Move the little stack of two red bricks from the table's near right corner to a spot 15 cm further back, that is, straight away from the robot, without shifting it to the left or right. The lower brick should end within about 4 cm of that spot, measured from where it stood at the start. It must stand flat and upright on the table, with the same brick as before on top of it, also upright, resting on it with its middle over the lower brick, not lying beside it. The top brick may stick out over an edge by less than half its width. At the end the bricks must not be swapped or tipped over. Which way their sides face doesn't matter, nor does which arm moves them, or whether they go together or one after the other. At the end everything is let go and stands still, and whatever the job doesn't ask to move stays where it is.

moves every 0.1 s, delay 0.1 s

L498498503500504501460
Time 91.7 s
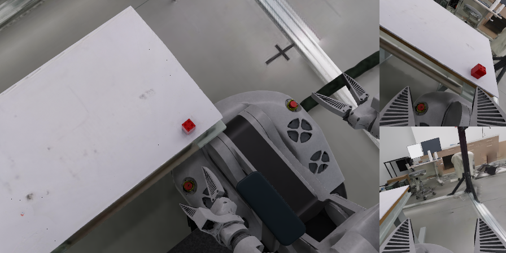C575 R601830379439533572579525556119e719785259 L502837301453561564546456577118e533771161

L497496506501508502460
L496497507500514504465e520499490
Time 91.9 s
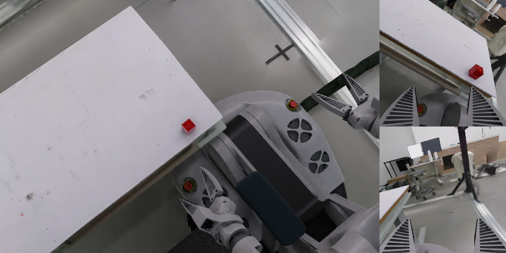C575 R601830379439533572579525556119e719785259 L501835302455559566550456574088e534770161

L494497508500518505490e519504491
L490493512501521506500
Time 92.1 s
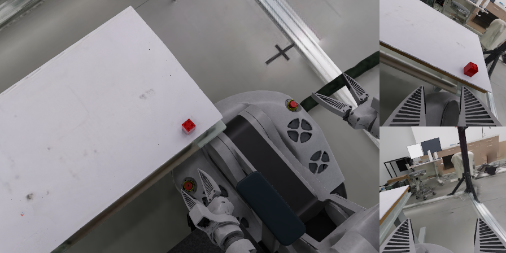C575 R601830379439533572579525556119e719785259 L501835304461558572560457567067e537769159

L489493514501523507500
L491495516501524507500e484504509
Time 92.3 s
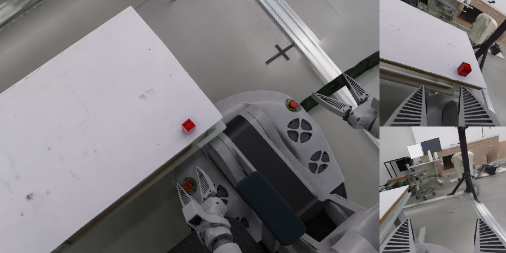C575 R601830379439533572579525556119e719785259 L499832307470555578572459556065e538769158

L490495517501524508500e477506514
L489492519501524508500
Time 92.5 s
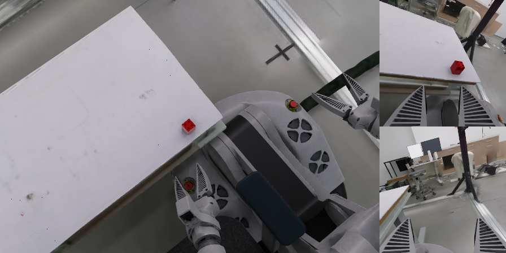C575 R601830379439533572579525556119e719785259 L498832310482553583583463542065e534769160

L490493520501525508500
L491495520501525508500
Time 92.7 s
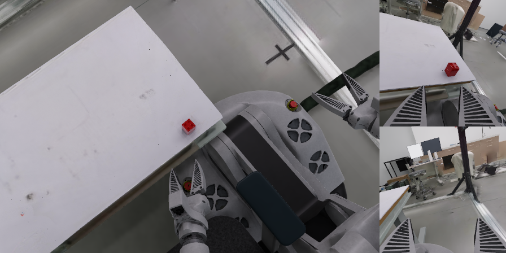C575 R601830379439533572579525556119e719785259 L496830314494551586591467526065e528768164

L492496521501525508500
L492496523502525508500
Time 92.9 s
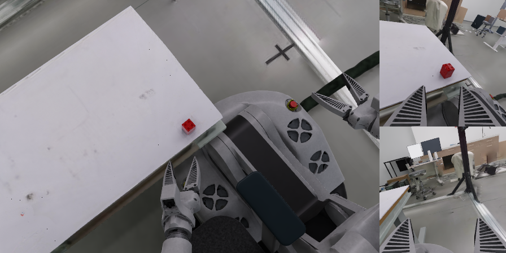C575 R601830379439533572579525556119e719785259 L495830317507551586596472509065e521766170

L492495524502525508500
L493496524502524509500
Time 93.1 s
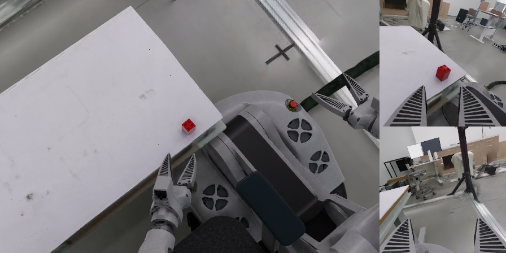C575 R601830379439533572579525556119e719785259 L494830321520550584597476491065e513763178

L493497524502525509500
L494499524502526509500
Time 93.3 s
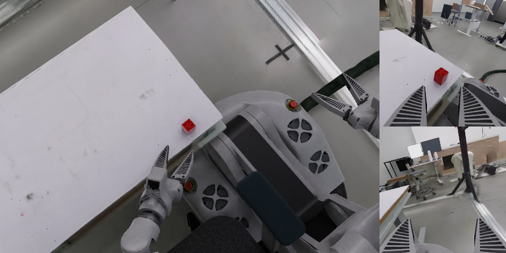C575 R601830379439533572579525556119e719785259 L494831325532551580595480475065e507760187

L486486530504528512500e463536554
L482479535506532514500e460548563
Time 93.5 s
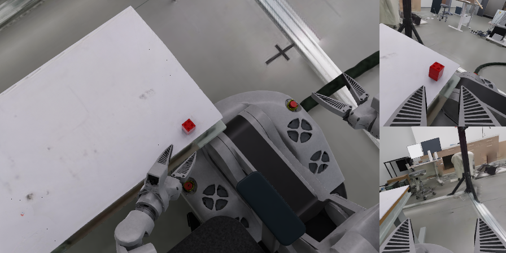C575 R601830379439533572579525556119e719785259 L495835325538552576592481467065e503762193

L485479541506537514500e456551579
L493478547506539514500e452527590
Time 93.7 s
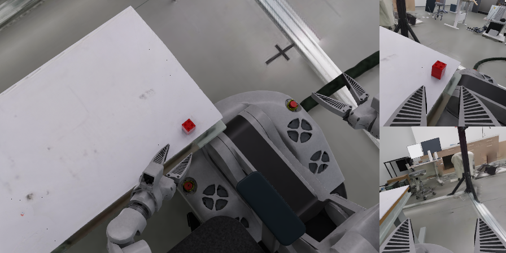C575 R601830379439533572579525556119e719785259 L491836325541553574591484461065e501766195

L501478551505540514500e450498601
L504477548504538514500e454479598
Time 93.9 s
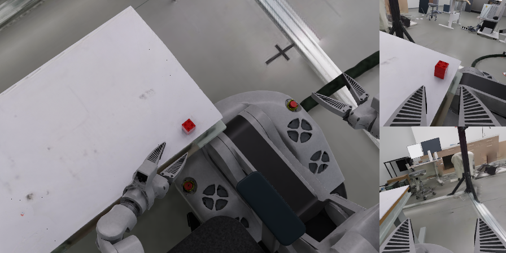C575 R601830379439533572579525556119e719785259 L489837327546551572588486454065e498772200

L502475542503534515500e459464592
L498475532502528514500e468461575
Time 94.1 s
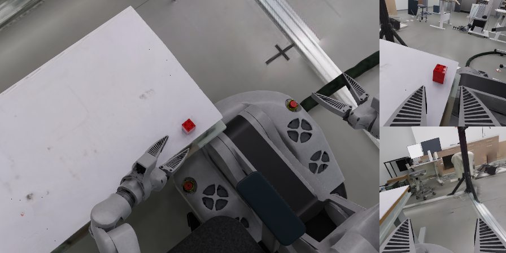C575 R601830379439533572579525556119e719785259 L491838332553550568582488444065e494773208

L494474523501522514500e477463557
L490474516502515512500e485468539
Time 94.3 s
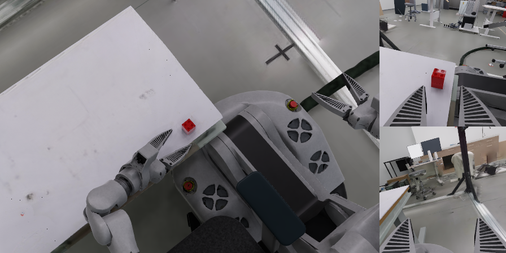C575 R601830379439533572579525556119e719785259 L493838335559552561575490435065e490771217

L488473512503508509500e493477521
L490478510503502505500
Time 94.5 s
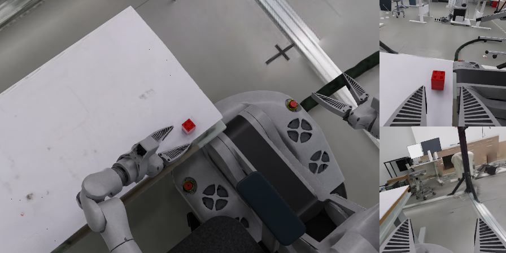C575 R601830379439533572579525556119e719785259 L491835337561556556570495429065e488766223

L497494503
hold
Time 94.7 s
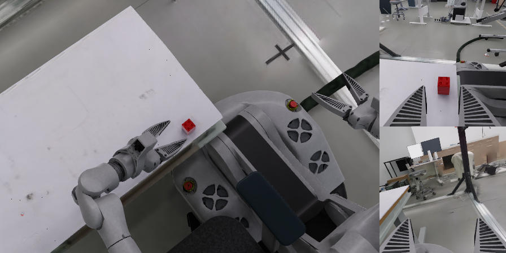C575 R601830379439533572579525556119e719785259 L490831339560556557569498428065e487764225

hold
hold
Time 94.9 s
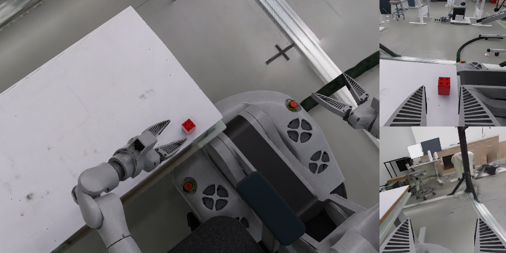C575 R601830379439533572579525556119e719785259 L490831339560556556569498428065e487764225

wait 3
L504508502
L508516504
L514524508
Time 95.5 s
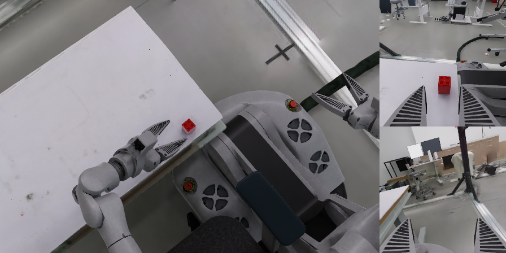C575 R601830379439533572579525556119e719785259 L490833339560557557569498428065e487764225

L517526511
L516522510
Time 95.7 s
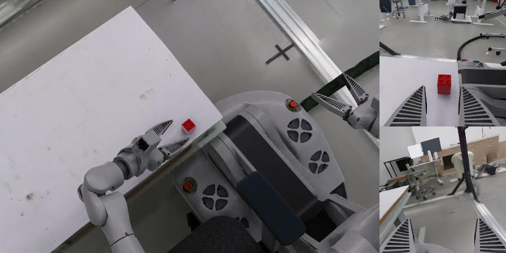C575 R601830379439533572579525556119e719785259 L493838341560557557570498428065e487766226

L513516508
L509509506
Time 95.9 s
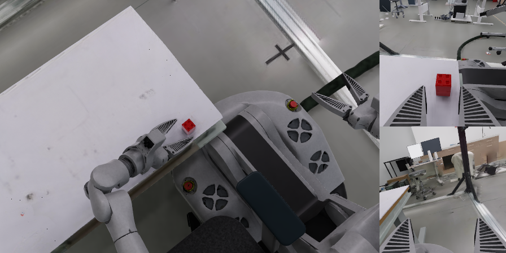C575 R601830379439533572579525556119e719785259 L495842343560557556569498428065e487768227

L506505504
L503503502501500500460
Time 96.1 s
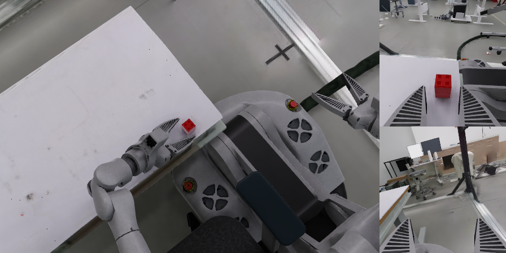C575 R601830379439533572579525556119e719785259 L497843344560557556569498428065e487768227

L502502500501500500460
L502501500500500500460e499496501
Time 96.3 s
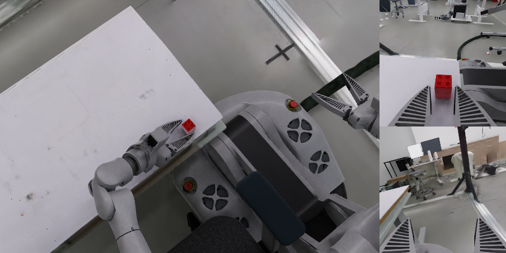C575 R601830379439533572579525556119e719785259 L497844344560557557569498428038e487769228

L501500500500500499470e499496502
L499499500500500500470
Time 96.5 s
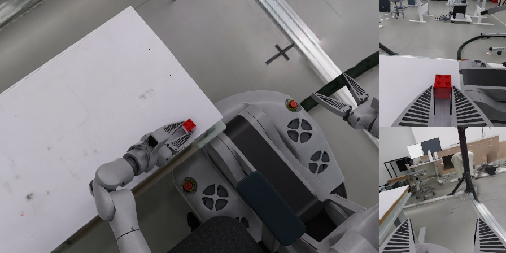C575 R601830379439533572579525556119e719785259 L497844344560556557569498428031e487768228

L499500500500500500470
L500500500
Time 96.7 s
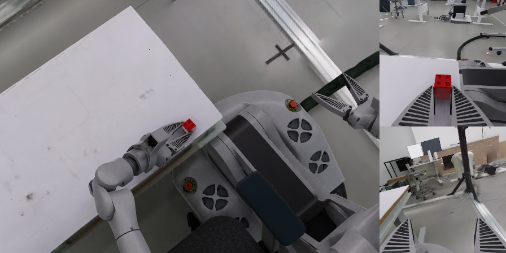C575 R601830379439533572579525556119e719785259 L497844344560556556569498428031e487768228

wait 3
L499492501
L499484501
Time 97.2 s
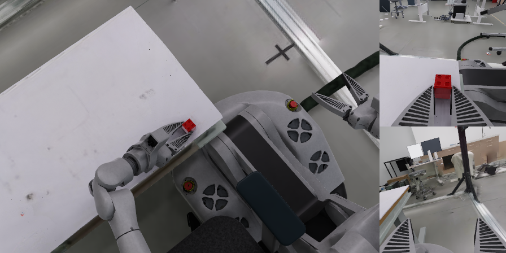C575 R601830379439533572579525556119e719785259 L497844344560556556569498428031e487768228

L496477505
L493473509
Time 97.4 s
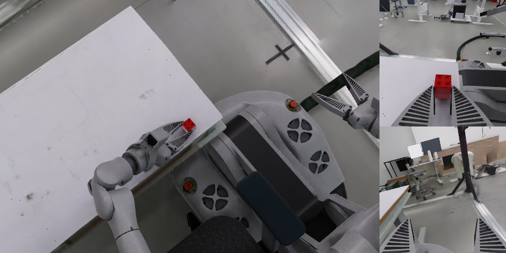C575 R601830379439533572579525556119e719785259 L497841344560557556569498428031e487767228

L495481508
L499491505
